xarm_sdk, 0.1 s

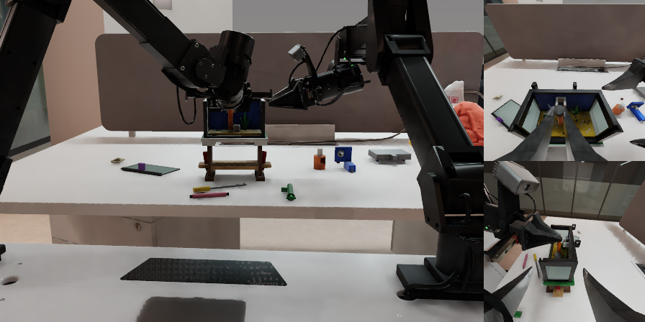R 483 -81 173, -7 96 -26, 100 7 0, 77. L 462 13 170, 96 7 -27, 7 -100 -1, 14. Camera -474 -85 264, 97 8 -23, 8 -100 0
right.set_servo_cartesian([482.9, -80.7, 172.8, 179.8, -74.7, 94.4])
right.set_gripper_position(749)
left.set_servo_cartesian([461.9, 13.4, 170.0, -178.0, -74.2, 2.0])
left.set_gripper_position(137)

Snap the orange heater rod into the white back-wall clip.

right.set_servo_cartesian([482.9, -80.7, 172.8, 180.3, -74.7, 93.8])
right.set_gripper_position(760)
left.set_servo_cartesian([462.9, 14.3, 173.3, -178.7, -75.0, 3.3])
left.set_gripper_position(0)
